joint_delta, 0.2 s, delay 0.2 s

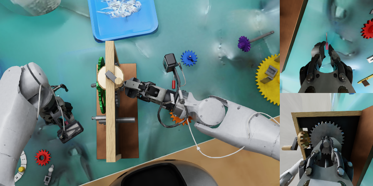R joints -67 -56 30 -78 32 -30 9, 410 -13 125, 62 78 -1, 0 -1 -100, 20. L joints 38 -70 -32 -48 -157 -36 86, 375 211 12, -37 -11 -92, -30 95 0, 7. Camera 233 5 946, 17 -5 -98, -30 -96 0

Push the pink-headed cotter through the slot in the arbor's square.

R500500500500500500500497 L519539498406509456493493
